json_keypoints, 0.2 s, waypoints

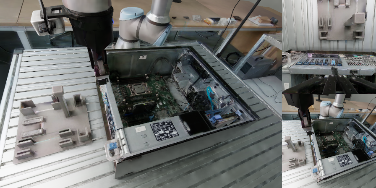R 450 -232 233, 1 7 -100, -100 2 -1, 0. Camera 724 -274 501, -57 35 -74, 35 92 17
{"arm": {"points": [449.6, -240.4, 352.8, 460.4, -232.3, 233.2, 440.4, -231.9, 233.0]}}

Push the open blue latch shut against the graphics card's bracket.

{"arm": {"points": [450.5, -267.9, 300.0, 460.2, -237.7, 183.8, 440.2, -237.3, 184.0]}}
